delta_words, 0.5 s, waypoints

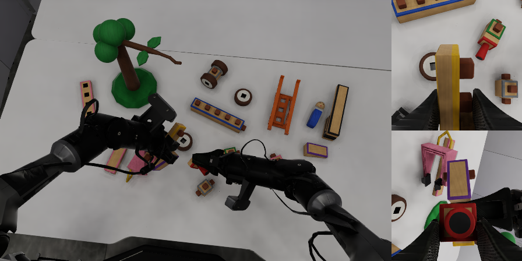R 15 701 186, -84 46 29, -51 -86 -9, 30. L -61 726 240, 46 87 19, 64 -19 -74, 26. Camera 870, 0 94 35, 100 0 0

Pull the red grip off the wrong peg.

R left 2 up 4 near 8 ccw 2 tipleft 1 close 11 L left 4 down 4 away 9 ccw 2 close 12
